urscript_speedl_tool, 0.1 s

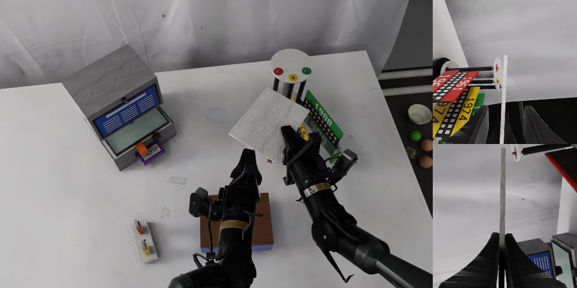R 133 679 389, -29 7 96, -17 98 -12, 4. L 42 650 311, 16 15 98, 14 -98 13, 31. Camera 944, -2 88 47, 100 2 0

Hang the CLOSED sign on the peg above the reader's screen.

speedl(in_tool([0.000, 0.000, 0.000, 0.00, 0.00, 0.00]), a=5) # right
rq_move(255) # right
speedl(in_tool([0.005, 0.001, 0.001, -0.02, 0.05, 0.05]), a=5) # left
rq_move(173) # left
